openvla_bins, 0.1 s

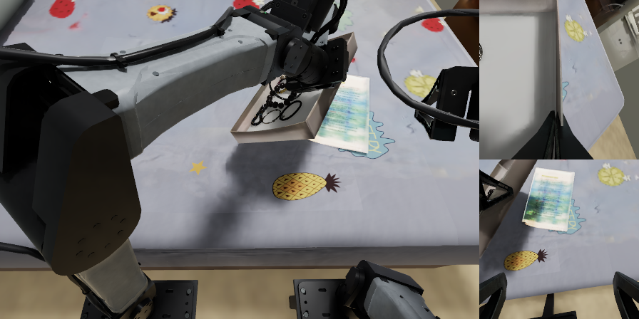R 267 -54 290, 10 -13 99, 99 8 -9, 98. L 181 -157 474, 69 -3 72, 72 3 -69, 3. Camera 559, 1 -50 -87

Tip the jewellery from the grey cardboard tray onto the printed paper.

128 128 128 128 128 128 255 130 128 127 128 129 129 0
